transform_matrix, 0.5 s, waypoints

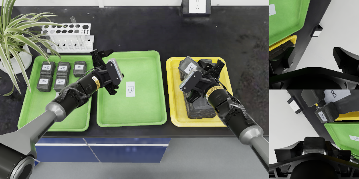R 407 -191 234, 87 22 -45, -49 52 -69, 53. L 443 89 219, 79 -45 -42, 59 36 73, 84. Camera -25 6 896, 48 1 -88, 2 -100 -1
right matrix: -0.079 -0.495 0.865 0.407 -0.822 0.523 0.224 -0.191 -0.564 -0.694 -0.448 0.234; gripper: 0.053
left matrix: 0.176 0.588 0.790 0.443 0.819 0.357 -0.448 0.089 -0.546 0.726 -0.419 0.219; gripper: 0.084

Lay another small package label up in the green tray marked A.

right matrix: 0.293 -0.532 0.794 0.420 -0.870 0.196 0.452 -0.113 -0.396 -0.824 -0.406 0.207; gripper: 0.012
left matrix: 0.508 0.554 0.660 0.398 0.730 0.129 -0.671 0.030 -0.456 0.823 -0.339 0.207; gripper: 0.085
